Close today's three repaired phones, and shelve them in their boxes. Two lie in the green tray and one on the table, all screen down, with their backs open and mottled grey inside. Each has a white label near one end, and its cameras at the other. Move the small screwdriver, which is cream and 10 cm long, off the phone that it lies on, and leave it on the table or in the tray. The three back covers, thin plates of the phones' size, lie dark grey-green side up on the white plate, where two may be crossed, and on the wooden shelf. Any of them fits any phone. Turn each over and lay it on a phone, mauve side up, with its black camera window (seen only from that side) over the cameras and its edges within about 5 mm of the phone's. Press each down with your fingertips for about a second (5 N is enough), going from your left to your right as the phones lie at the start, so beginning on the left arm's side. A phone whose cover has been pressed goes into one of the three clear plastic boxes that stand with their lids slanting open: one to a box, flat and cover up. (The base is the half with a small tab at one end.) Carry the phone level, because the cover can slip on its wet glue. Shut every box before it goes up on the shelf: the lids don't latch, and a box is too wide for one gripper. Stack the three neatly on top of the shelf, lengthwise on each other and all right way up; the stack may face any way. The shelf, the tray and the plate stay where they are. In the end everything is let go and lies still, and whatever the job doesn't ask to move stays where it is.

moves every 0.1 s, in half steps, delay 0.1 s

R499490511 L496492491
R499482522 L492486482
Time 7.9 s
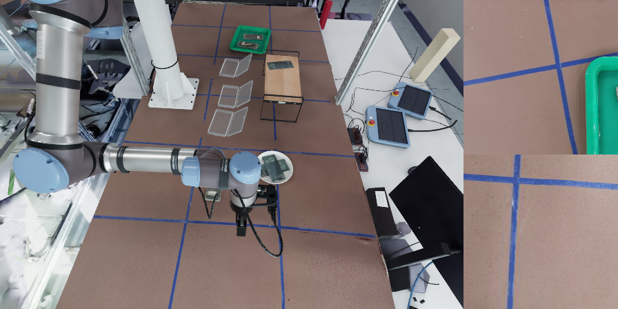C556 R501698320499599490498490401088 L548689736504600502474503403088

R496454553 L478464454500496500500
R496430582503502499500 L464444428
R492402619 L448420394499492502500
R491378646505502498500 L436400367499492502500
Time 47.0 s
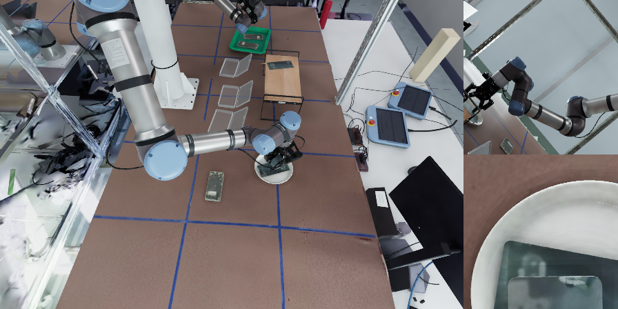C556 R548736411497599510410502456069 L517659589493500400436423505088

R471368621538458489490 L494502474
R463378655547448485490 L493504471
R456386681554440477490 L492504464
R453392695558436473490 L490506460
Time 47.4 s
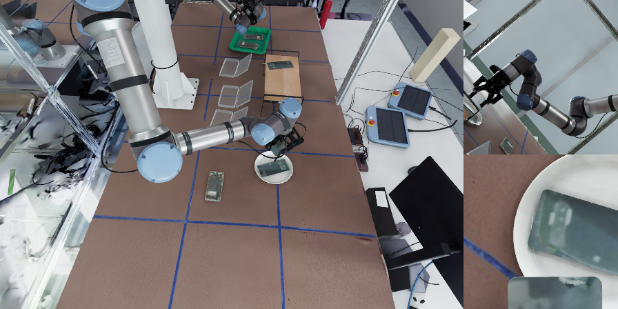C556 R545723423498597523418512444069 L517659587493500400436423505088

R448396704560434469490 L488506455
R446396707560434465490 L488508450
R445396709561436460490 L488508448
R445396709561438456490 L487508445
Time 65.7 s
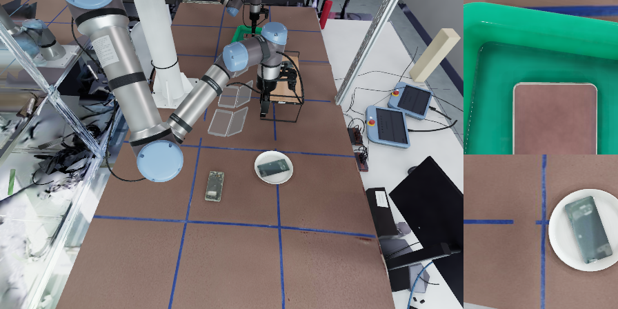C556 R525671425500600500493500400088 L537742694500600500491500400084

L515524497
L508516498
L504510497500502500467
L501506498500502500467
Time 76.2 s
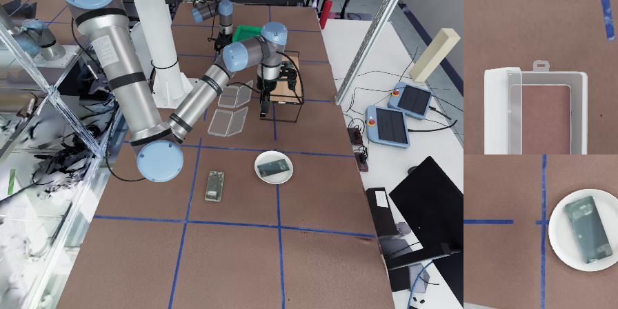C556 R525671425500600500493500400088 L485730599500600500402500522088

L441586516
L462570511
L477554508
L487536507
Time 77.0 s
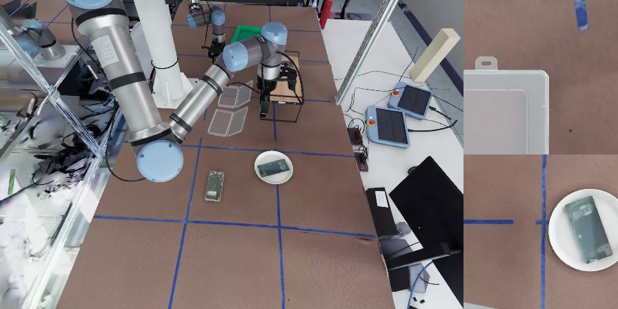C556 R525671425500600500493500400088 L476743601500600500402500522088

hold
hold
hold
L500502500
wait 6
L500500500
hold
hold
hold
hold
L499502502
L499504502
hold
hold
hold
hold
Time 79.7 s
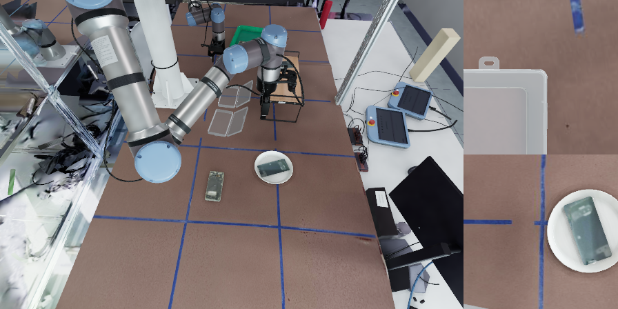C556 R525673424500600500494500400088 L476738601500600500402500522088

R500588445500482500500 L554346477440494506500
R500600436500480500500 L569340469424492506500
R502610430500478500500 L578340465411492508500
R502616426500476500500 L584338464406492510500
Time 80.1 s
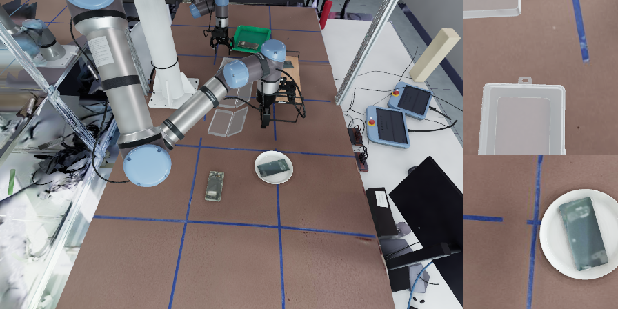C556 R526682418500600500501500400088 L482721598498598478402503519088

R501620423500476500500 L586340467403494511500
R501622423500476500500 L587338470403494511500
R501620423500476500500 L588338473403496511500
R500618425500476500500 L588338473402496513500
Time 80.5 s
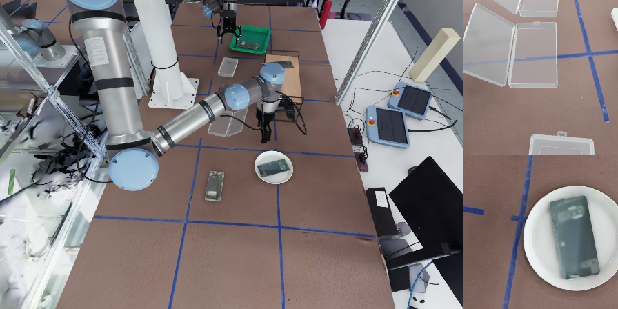C556 R526696409500600500511500401088 L492702593496581441401505513088

R500610429499478502500 L588338473402496513500
R500602434499480502500 L587338474401498514500
R499590443499482502500 L584342475404498514500
R500580450500484500500 L583344477404500514500
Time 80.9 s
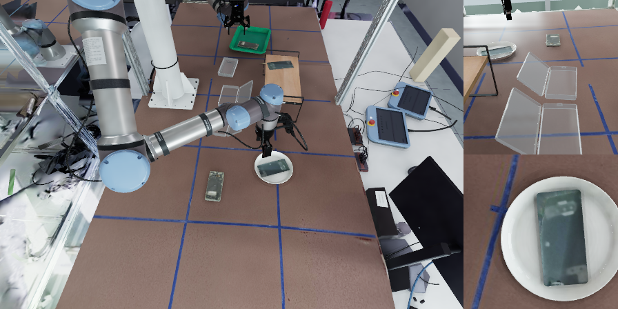C556 R527709401500600500520500402088 L503683589495550414400504508088

R501566457500486500500 L575362479415500513500
R500556463500488500500 L567376482423500512500
R499542472500492500500 L552404485442500510500
R498532478500494500500 L538426489455500507500
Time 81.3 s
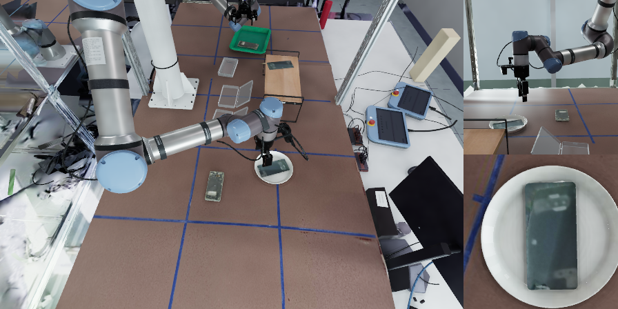C556 R527717395500600500526500403088 L512666586494516401400501507088

R498522487 L524452493472500505500
R498514492 L516470495483500502500
R497508496 L510482499490500501500
R499506497 L505490498
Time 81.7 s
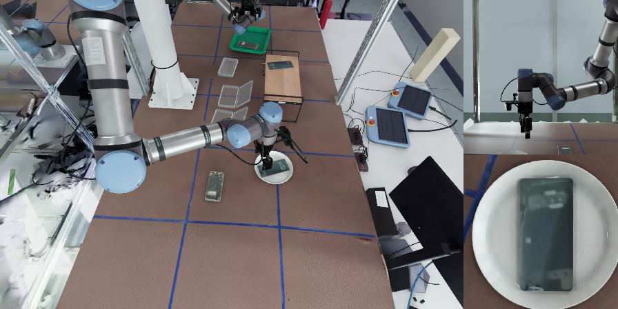C556 R527720394500600500527500404088 L516660585493501400400500507088

R498504499 L503494499
L503496499
hold
hold
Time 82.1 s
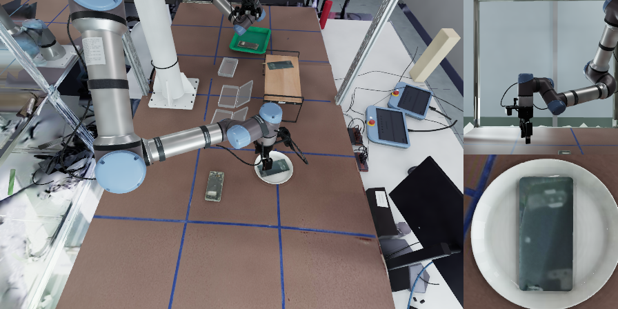C556 R527721394500600500528500404088 L516659585493500400400500507088

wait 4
R510508503
R517514507
R542538519
R563558530
R579584539500500500493
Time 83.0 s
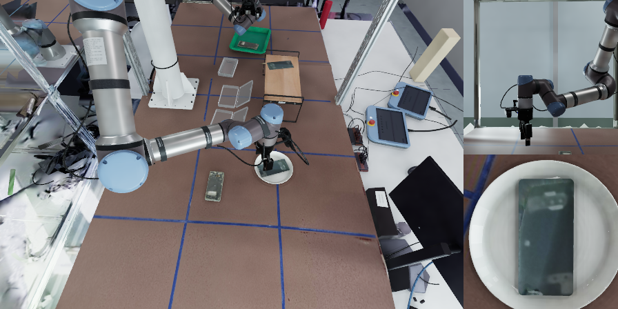C556 R528723394500600500528500404088 L517659585494499400400500506088

R590602544500500500493
R574608536500500500493
R555608528
R533592518
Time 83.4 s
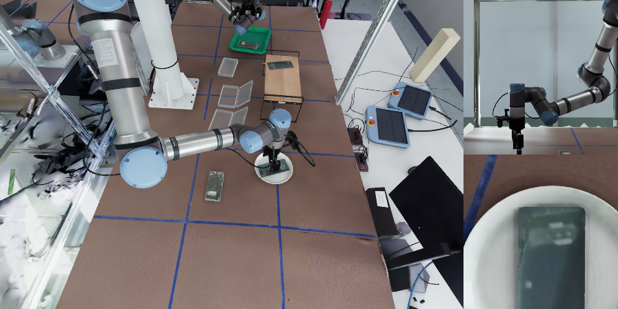C556 R539736399500600500528500404081 L517659585494500400400500506088

R519576511
R511554506
R505540503
R503524504
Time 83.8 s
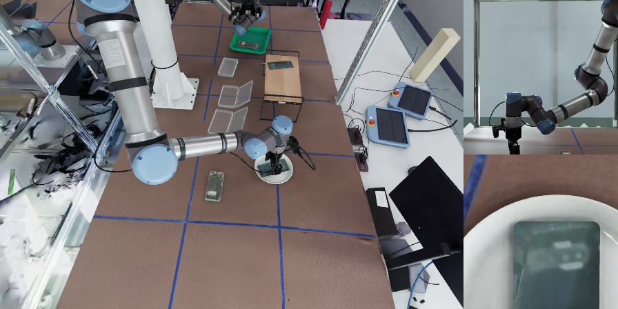C556 R541744400500600500528500404081 L516659585494500400400500506088

R501514503
R501508503500500500470
R501504503500500500470
R502502501500500500470
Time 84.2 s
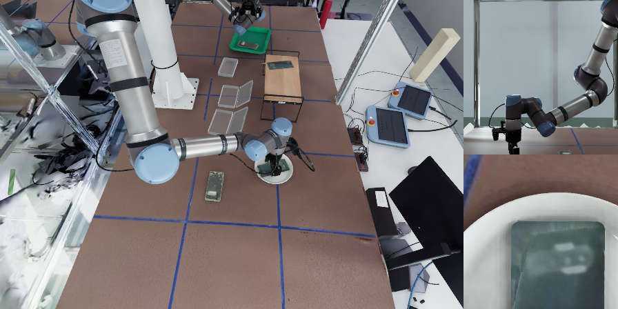C556 R541746400500600500528500404081 L516659585494500400400500506088

hold
R502500501500500500479
R500498500500500500483
R500498500500500500483
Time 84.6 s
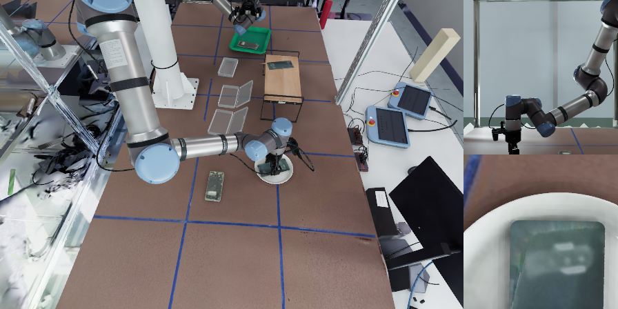C556 R541746400500600500528500404068 L516659585493499400400500507088

R500498500500500500483
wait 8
R501488498 L501500498
R500474500 L500500496
R499436502 L500500491
R498402504502498501490 L500498487
R492378536512490500490 L499498481
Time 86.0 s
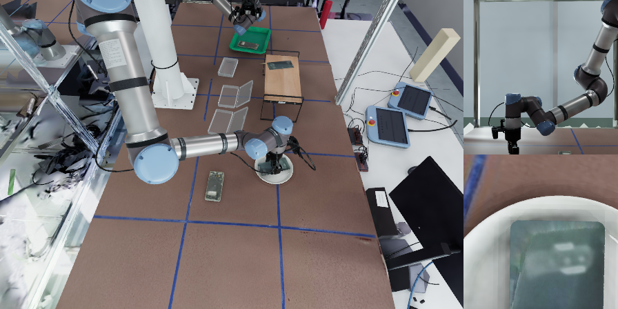C556 R541743400500600500528500404068 L516659585494499400400500506088

R485364569522482498490 L498496474
R475370616537470495490 L498496467
R468378651549462490490 L496496461
R461386677557456488490 L496494452
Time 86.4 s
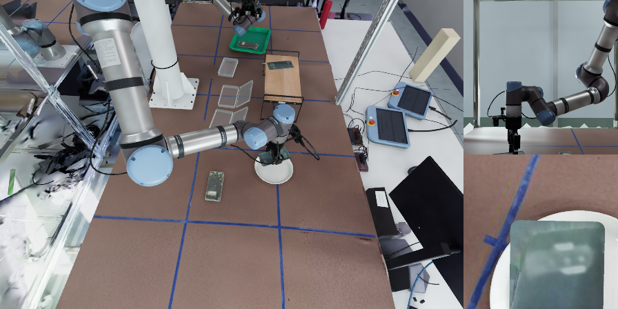C556 R540726410501599510536510407068 L516658581494500400400500506088

R457390691561452483490 L495494447
R455394699563450480490 L495492438
R453394702564450478490 L495492434
R451396706564452474490 L495492429
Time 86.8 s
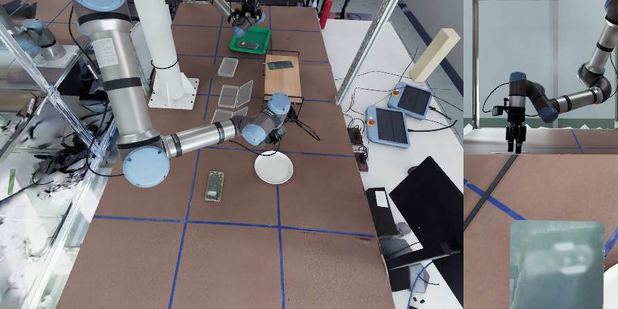C556 R536714430503594533552526419068 L516658576494500400400500506088

R451396706565452472490 L495492426
R451398703565456469490 L495492426
R451398703564458466490 L495492426
R451398703563460464490 L494492431
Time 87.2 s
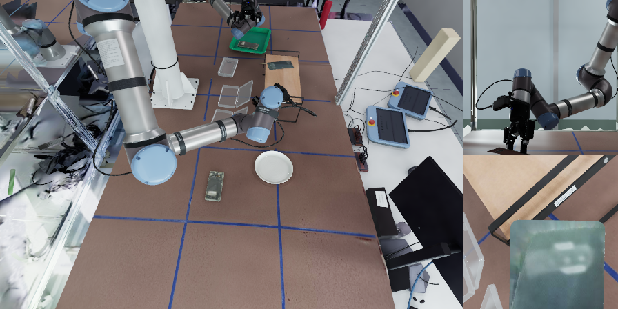C556 R530700457505580560572539442068 L515657566494500400400500506088

R451398703565462460490 L495492434
R452398704564464458490 L495492438
R452396704565468456490 L495492443
R452396704564470453490 L496494448
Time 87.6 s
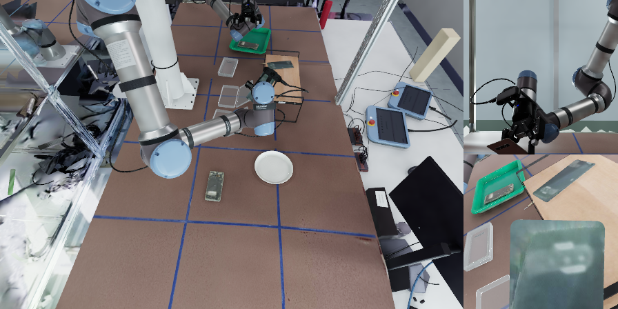C556 R526689479506563578584538462068 L515656559494500400400500506088

R452394704565474451490 L496494452
R452394704564478449490 L496494457
R453394702564480449490 L496494461
R455398694562486449490 L498496467
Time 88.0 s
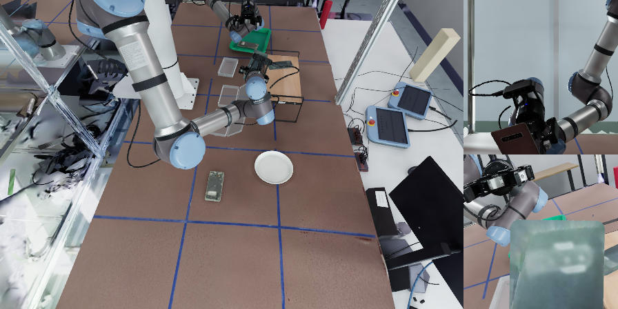C556 R520677503507539592595527482068 L514656553494500400400500506088

R457402684558488452490 L498496470
R463416660551492457490 L498496474
R468428638543494462490 L498498478
R475446605533498473490 L500498484
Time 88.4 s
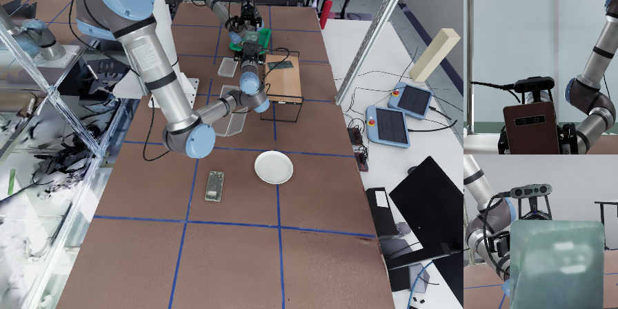C556 R515665525507514599599510492068 L514655550493499400400500507088

R480460578525498479490 L500500488
R487476550516500488490 L499500493
R493486530510500494490 L500500496
R495494518505500496490
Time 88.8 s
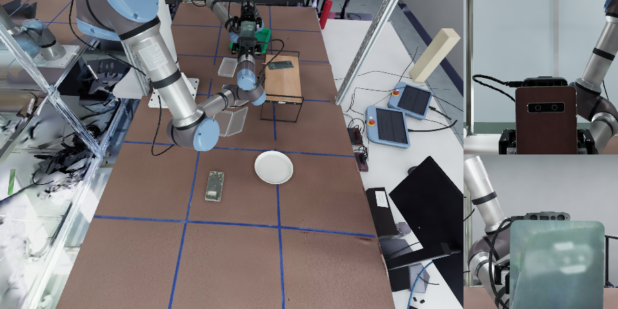C556 R513660536507502600600501493068 L514655548493499400400500507088

R497498510
R499500506
R498502504
hold
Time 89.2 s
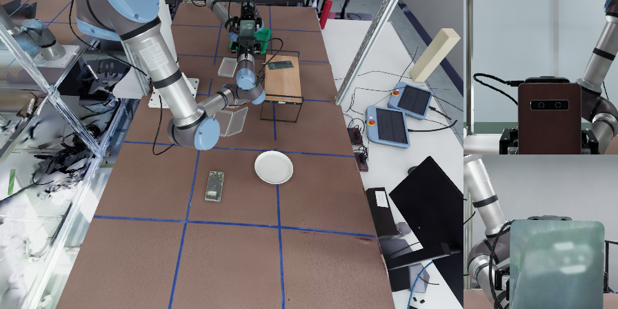C556 R513659537507500600600500493068 L514655548494499400400500506088

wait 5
L500494484
L499486465
L497476435
L495468409501500498500
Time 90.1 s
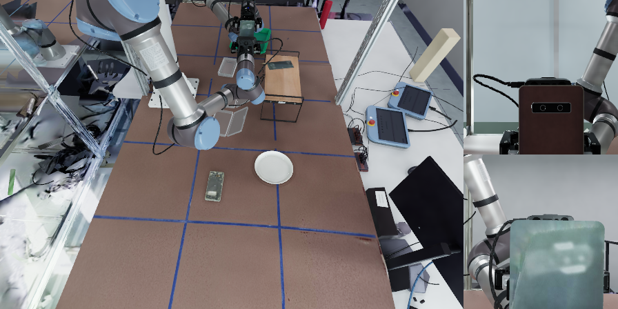C556 R512659537507500600600500493068 L514654546494500400400500506088

L493472412
L493478421
L495486447
L496492466
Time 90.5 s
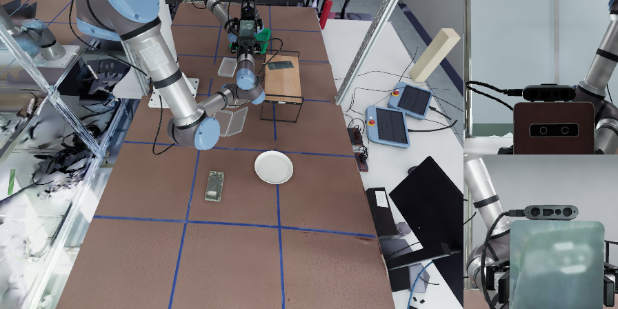C556 R512659537507500600600500493068 L513651536494500400400500506088

L498496483500500500463
L499498490500500500463
L500500496500500500463
hold
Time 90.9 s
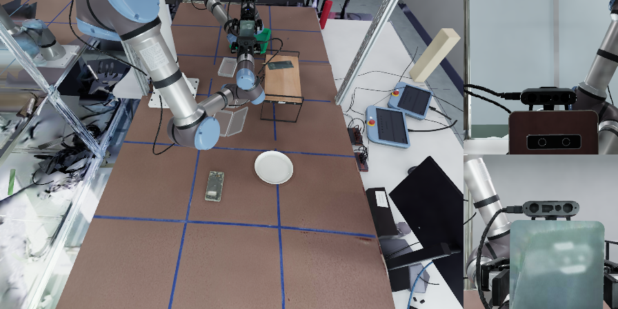C556 R512659537507500600600500493068 L513651533493500400400500507082

L500500500500500500475
L500500500500500500483
L500500500500500500483
L500500500500500500483
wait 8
R500498500502500501520
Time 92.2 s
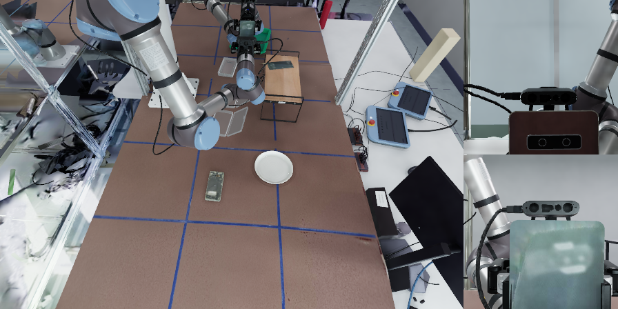C556 R513659537507500600600500493068 L513651533494500400400500506068

R500498500502500501520
R501498498502500501520
R501498498500500500520
R501500498500500500518
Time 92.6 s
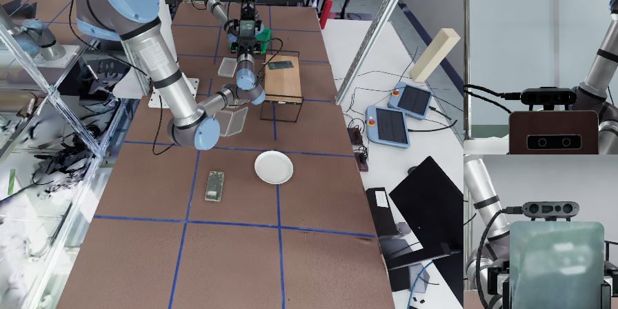C556 R512659537507500600600500493078 L513651533494500400400500506068

hold
R500502487 L501500519
R498502474 L502500538
R496502436 L504512584510500508490
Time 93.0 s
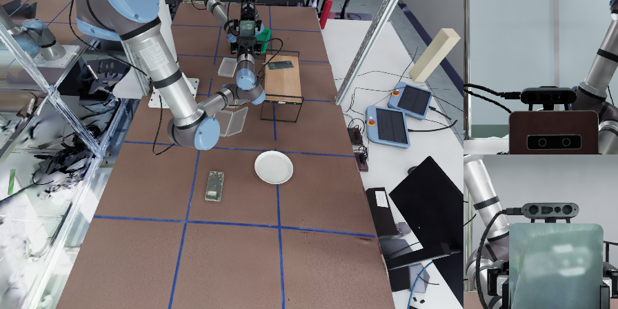C556 R513659537507500600600500493088 L513651533494500400400500506068

R494502403 L507522625519500515490
R496504361500500504500 L509544660539498528490
R502506330501500507500 L510564683557494542490
R510512307500500512500 L509578696569488549490
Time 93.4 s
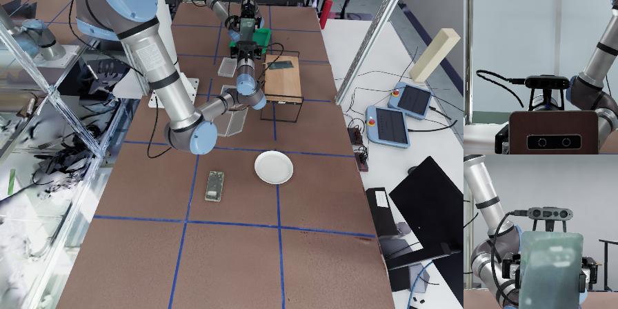C556 R513659526507500600600500493088 L514654546493507401400494506068

R516516295502500517500 L508588703577484556490
R523518287501500519500 L508590707580478557490
R527524284501500523500 L507592709580474557490
R527524283501500523500 L506592711581468556490
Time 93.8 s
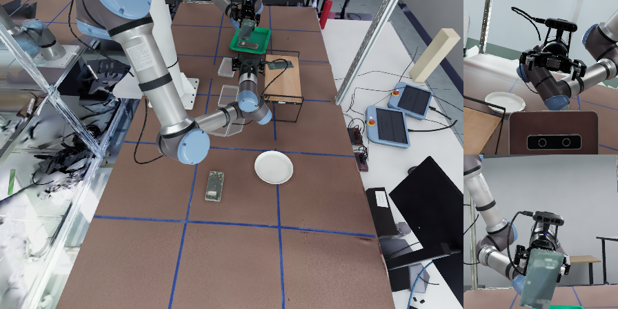C556 R515661503507500600600507493088 L515664569494536407404473495068

R528524281501500523500 L506592711582462554490
R530524282501500523500 L505592712582458549490
R530524282501500523500 L505590712582454547490
R530526282501500523500 L505590712580450541490
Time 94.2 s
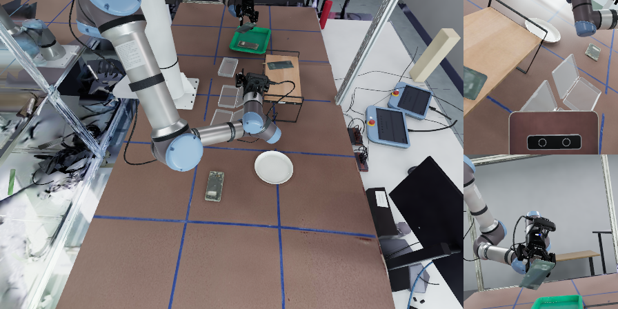C556 R518664477507500600598516493088 L517676594496565424415458469068

R530526282501500523500 L505590712580446537490
R527524292501500523500 L502590713580442532490
R525522304502500522500 L502590713580440528490
R521518332501500519500 L503590716581438523490
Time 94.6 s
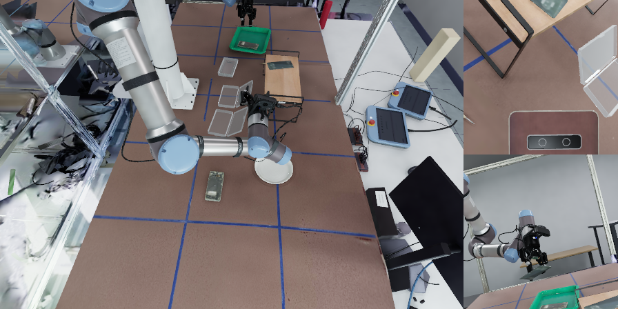C556 R522667451507500600596526493088 L518688619498586449432461438068

R518516355500500516500 L503590716581436519490
R514512391500500512500 L503596707576440512490
R510508419500500509500 L504604698570442506490
R507506449 L501618665553456504490
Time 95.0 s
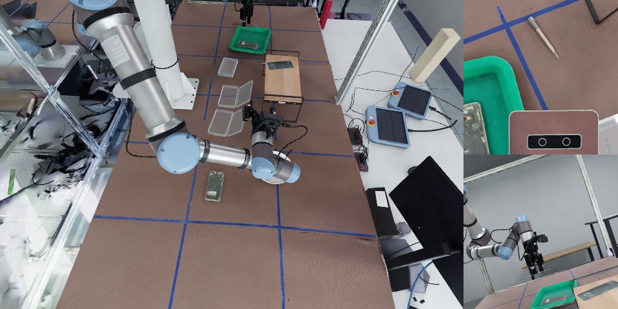C556 R525668433507500600594533493088 L519699644499598479454481413068

R503504470 L502630638538468500490
R501502485 L503628604524480502490
R501502494 L503620577513490500490
R499500497 L501596553507496499490
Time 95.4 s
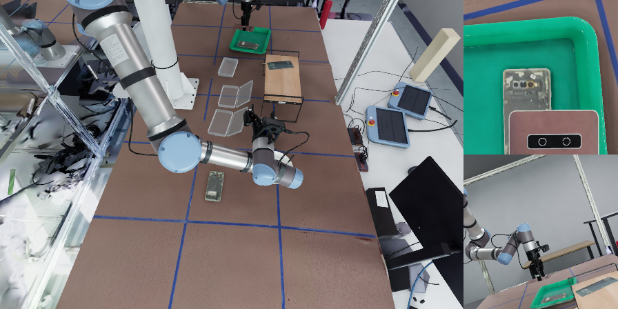C556 R525669428507500600594534493088 L519714662500600498468498405068

L500574537
L499548522
L500528513
L501516507
